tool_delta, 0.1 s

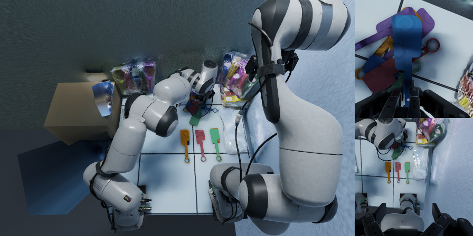R 293 569 463, 0 100 0, 100 0 7, 90. L 161 1134 738, 1 100 1, 94 -1 35, 15. Camera 1183, -1 88 48, 100 1 0

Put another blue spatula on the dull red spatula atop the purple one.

R500500500 L496495483502500500485
